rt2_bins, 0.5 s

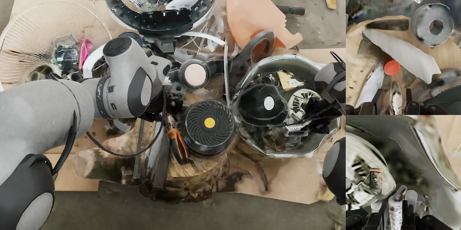R 557 -427 -129, -24 32 -92, -96 -24 16, 22. L 483 26 34, -19 -35 -92, 38 -89 26, 35. Camera 196 -17 1104, 27 3 -96, 11 -99 0

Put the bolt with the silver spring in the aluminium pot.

0 128 128 128 128 128 128 130 128 128 128 128 128 128 255
